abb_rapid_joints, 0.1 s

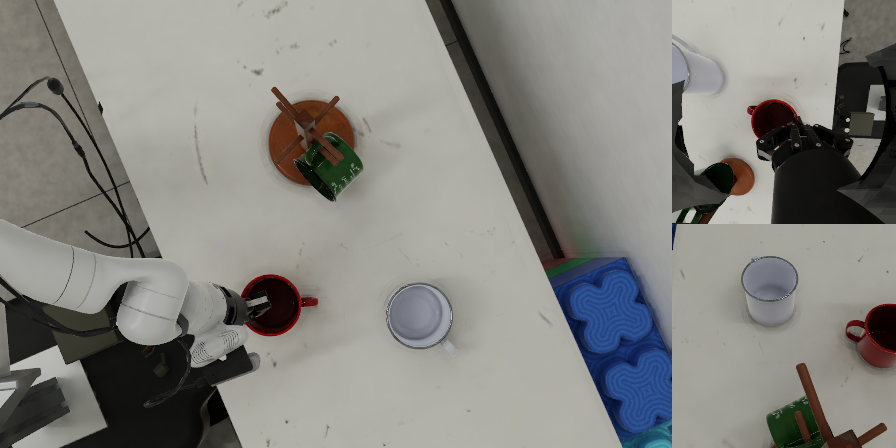R joints 85 102 117 -108 -171 42 137, 386 -112 76, 18 -12 -98, -95 -29 -14, 8. Camera 545 -37 1493, 0 4 -100, 100 -10 0
MoveAbsJ [84.6,102.3,117.1,-108.3,-171.1,42.3,136.5], vmax, fine, tool0;
g_MoveTo 8.1;

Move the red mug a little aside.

MoveAbsJ [85.9,102.5,117.2,-104.2,-170.7,47.3,138.1], vmax, fine, tool0;
g_MoveTo 0.0;
